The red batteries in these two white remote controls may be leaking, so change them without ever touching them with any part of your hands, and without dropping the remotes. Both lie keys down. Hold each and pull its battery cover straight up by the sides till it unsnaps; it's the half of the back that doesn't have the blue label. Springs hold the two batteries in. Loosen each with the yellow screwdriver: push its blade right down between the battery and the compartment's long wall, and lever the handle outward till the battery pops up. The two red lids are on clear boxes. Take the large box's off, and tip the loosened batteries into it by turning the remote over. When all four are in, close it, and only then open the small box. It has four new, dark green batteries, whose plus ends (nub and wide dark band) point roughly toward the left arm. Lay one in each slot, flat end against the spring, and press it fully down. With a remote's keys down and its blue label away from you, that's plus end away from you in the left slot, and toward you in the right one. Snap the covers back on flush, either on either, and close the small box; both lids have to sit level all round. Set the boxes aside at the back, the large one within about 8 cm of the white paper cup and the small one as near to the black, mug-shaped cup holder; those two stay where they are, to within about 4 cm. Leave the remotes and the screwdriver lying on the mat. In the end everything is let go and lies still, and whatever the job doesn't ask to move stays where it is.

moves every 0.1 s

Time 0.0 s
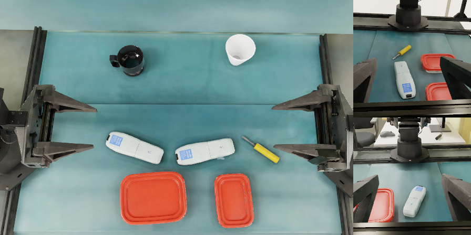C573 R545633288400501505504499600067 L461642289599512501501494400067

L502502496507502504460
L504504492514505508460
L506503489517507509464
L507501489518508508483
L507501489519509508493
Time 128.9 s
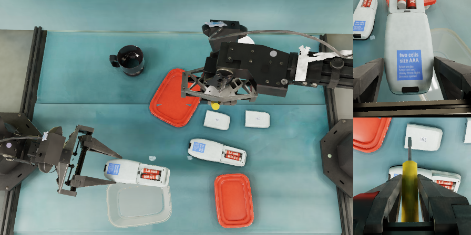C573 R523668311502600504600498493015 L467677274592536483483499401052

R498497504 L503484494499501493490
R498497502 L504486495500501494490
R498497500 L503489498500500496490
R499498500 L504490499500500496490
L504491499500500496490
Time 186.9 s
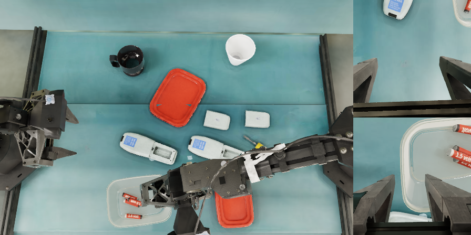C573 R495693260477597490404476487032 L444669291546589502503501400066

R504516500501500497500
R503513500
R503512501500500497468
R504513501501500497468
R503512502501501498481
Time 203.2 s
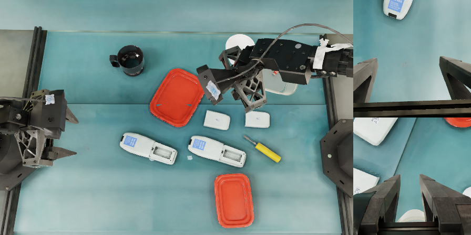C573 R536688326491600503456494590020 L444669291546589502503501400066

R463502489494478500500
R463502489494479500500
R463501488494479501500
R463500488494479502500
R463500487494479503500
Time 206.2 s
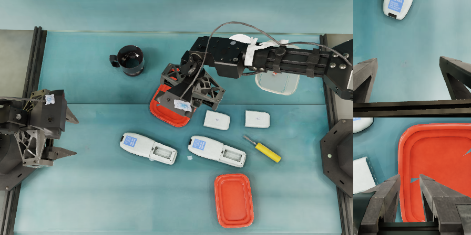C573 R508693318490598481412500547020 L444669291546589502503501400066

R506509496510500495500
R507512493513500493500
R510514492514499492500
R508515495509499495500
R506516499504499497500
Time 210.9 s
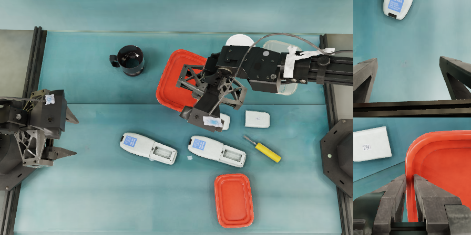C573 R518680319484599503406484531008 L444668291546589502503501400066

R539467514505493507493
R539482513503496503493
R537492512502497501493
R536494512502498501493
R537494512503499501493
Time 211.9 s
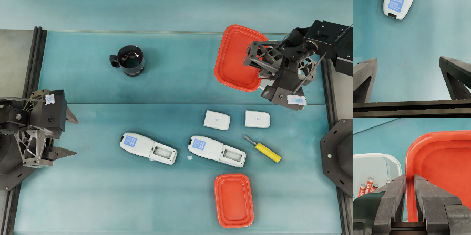C573 R554674331481598510405479524008 L444668291546589502503501400066

R537498512503502501493
R537498513503503501493
R537500513503503500493
R537502513503504500493
R536503512502504500493
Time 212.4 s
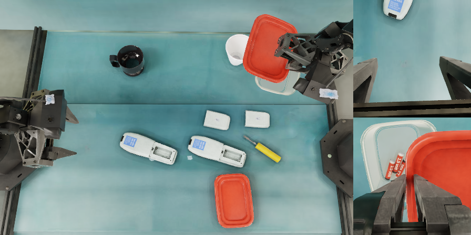C573 R572674337481597516407478528008 L444668291546589502503501400066

R528513510499502497493
R520521507496500495493
R513524504494498494493
R510522502494498495493
R506515501495498496493
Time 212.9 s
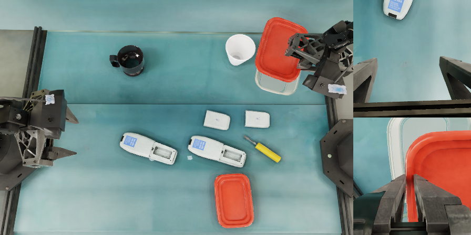C573 R580681340488598512406485529008 L444668291546589502503501400066

R502514500495498497493
R500514500495498497493
R500513500496499497493
R499511500496499498493
R499509501497499498493
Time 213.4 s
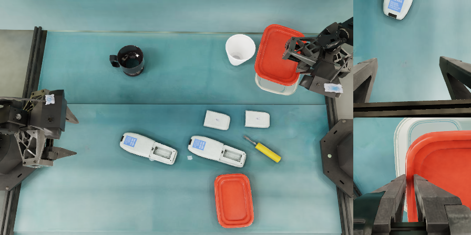C573 R581686340491599506405490529008 L444668291546589502503501400066

R499509501497499498493
R498509502497499498493
R499506502497499498493
R498502503
R497500503
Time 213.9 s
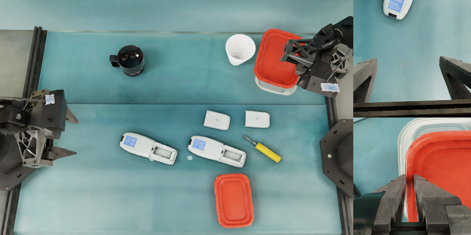C573 R582689339494600502405493529008 L444668291546589502503501400066

R497499503
R497499503
R496498504
R497499502
hold
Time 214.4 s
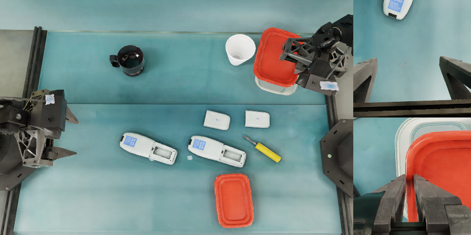C573 R581689340494600502404493529008 L444668291546589502503501400066

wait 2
R502500494
R504499490
R505499487500500499493
R505500488
R503503491
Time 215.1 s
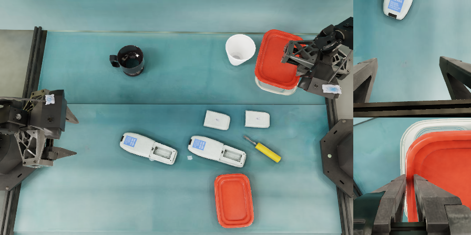C573 R582688338494600503404494528008 L444668291546589502503501400066

R503504493
R503506494
R502508495
R502508495
R502509495
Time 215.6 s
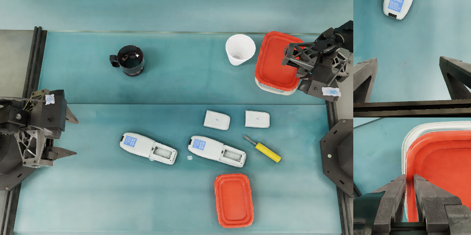C573 R582690338494600503404493528008 L444668291546589502503501400066

R502508495
R502507495
R502506495
R502505495
R502504495
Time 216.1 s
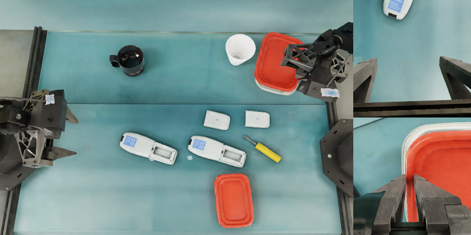C573 R582691338494600503404493528008 L444668291546589502503501400066

R502504495
R501503495
R501503496
R501502497
hold
hold
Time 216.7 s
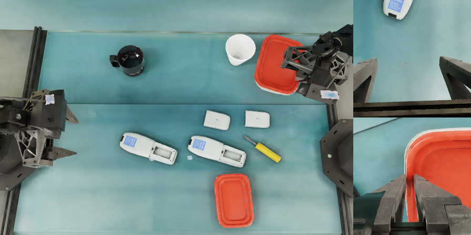C573 R583692336495600503404494528008 L444668291546589502503501400066

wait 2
R501501500
R501502500
R501503500
R501503500
R500503500
R500503500
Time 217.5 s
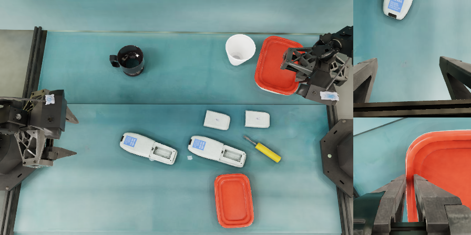C573 R583693336495600503404494528008 L444668291546589502503501400066

R500503500
R500503501
R500502500
hold
R501500499
R502500497
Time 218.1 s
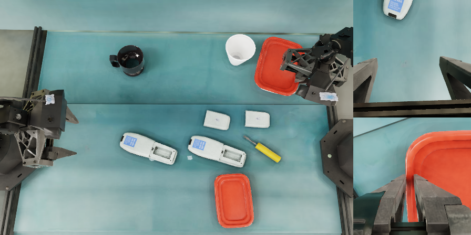C573 R583694336495600502404494528008 L444668291546589502503501400066

R502500497
R502499497
R501498498
hold
hold
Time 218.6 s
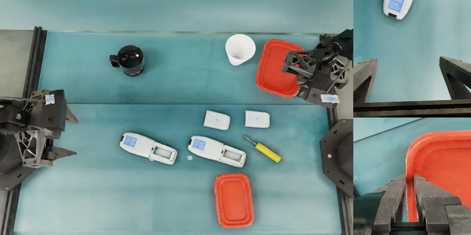C573 R584694335495600502404495528008 L444668291546589502503501400066

R499498501
R499498501500500500514
R499499500500500500511
R499499501500500500508
R499499501
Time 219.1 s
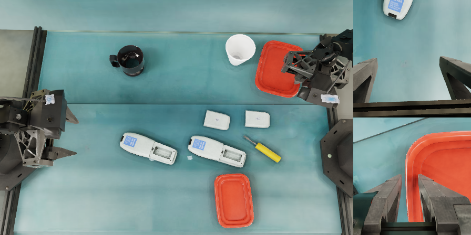C573 R584694335495600502404495528017 L444668291546589502503501400066

R499499501
R500499501
hold
R499499501
R498489503
R497479505
R497478504
R499484502
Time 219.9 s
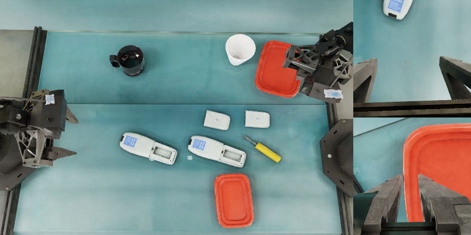C573 R583689335495600502404495528017 L444668291546589502503501400066

R491493510498500500495
R484499517496500500495
R482503519494500499500
R488503513496499499500
R490503510496499500487
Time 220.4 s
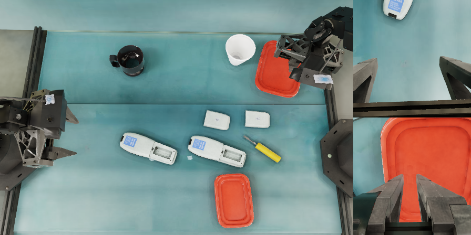C573 R578688341496600497404497528009 L444668291546589502503501400066

R491502511497500500487
R491503511497500500500
R493503509497500500500
R494502508
R494501508498500500500
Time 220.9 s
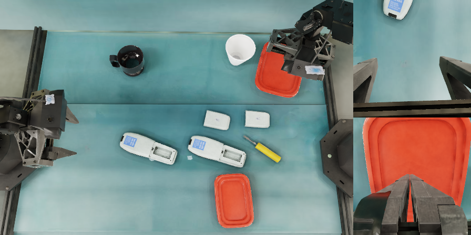C573 R574689344496600493404498528000 L444668291546589502503501400066

R494502508497500500500
R495502507
R497501506
R499501504
R500501503
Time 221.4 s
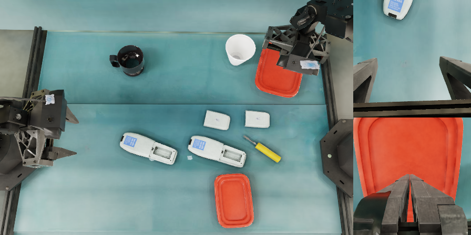C573 R572689346497600491404499528000 L444668291546589502503501400066

R500500502
R501500502
R501500502
R501501502
hold
hold
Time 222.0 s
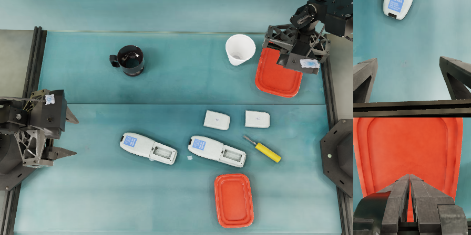C573 R572689347496599491404499528000 L444668291546589502503501400066

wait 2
R500509500
R500518500
R502518498
R504514496
R505511495
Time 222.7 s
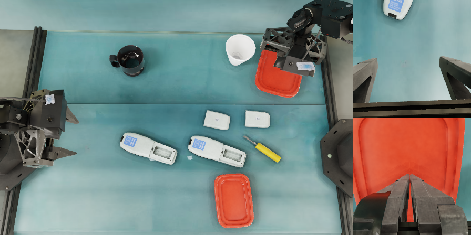C573 R572694348496600492404498528000 L444668291546589502503501400066

R505510495
R505508495
R504506495
R504505495
R504505495
R503499496
R501492497
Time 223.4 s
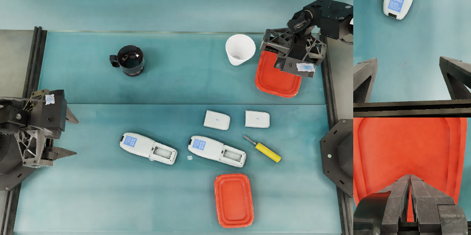C573 R572695347496600491404498528000 L444668291546589502503501400066

R504482494496500499514
R506473492495500500508
R511470490495500502509
R514473486495500503500
R513481486497501503509
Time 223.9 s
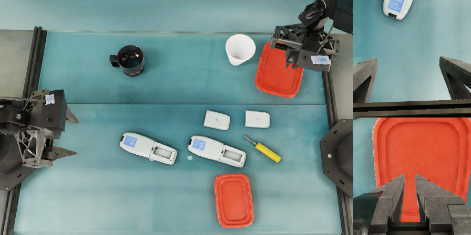C573 R576686343495598483404500527012 L444668291546589502503501400066

R511489487497501502507
R508494489
R507496491
R507495492498500501500
R507496492
